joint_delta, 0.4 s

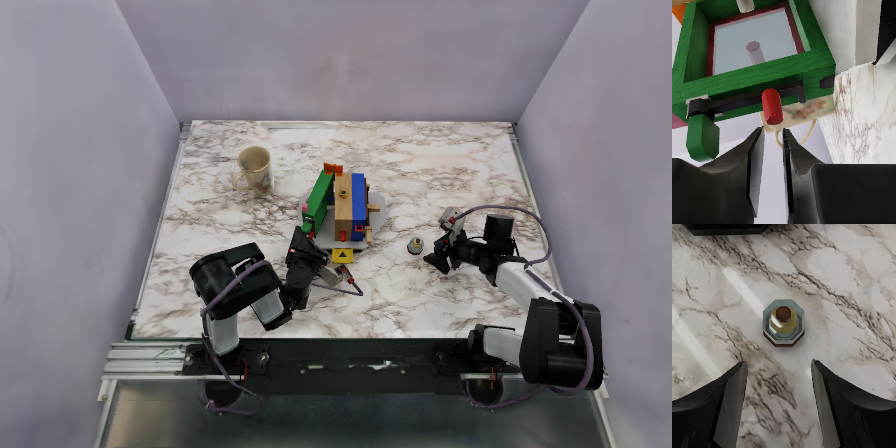R joints -6 69 24 -2 -48 -40, 269 -220 56, 52 69 -51, 80 -61 0, 53. L joints -55 105 13 82 -43 94, 298 133 93, 97 -19 -13, -8 22 -97, 15. Camera -162 46 951, 50 -1 -87, -1 -100 1

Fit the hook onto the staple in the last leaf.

R500500500500500500501 L445508540463443486499
